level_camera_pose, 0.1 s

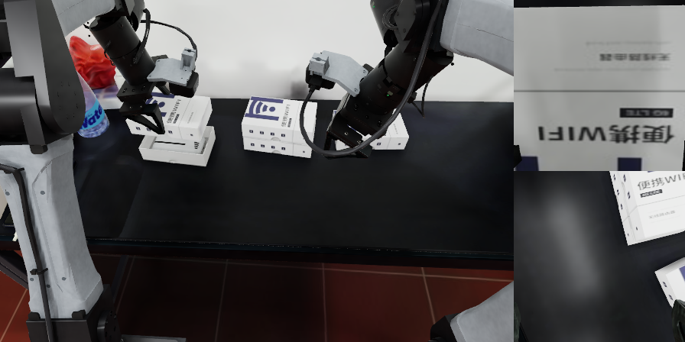R 118 392 402, -37 90 23, 42 -6 90, 97. L -188 445 517, 26 97 2, -18 7 -98, 86. Camera 548, -3 77 63, 100 3 0
R529598350463590523542494590097 L453611379526597502482507402086

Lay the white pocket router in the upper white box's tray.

R538599347462590521541496591098 L454611378526597500483504402074
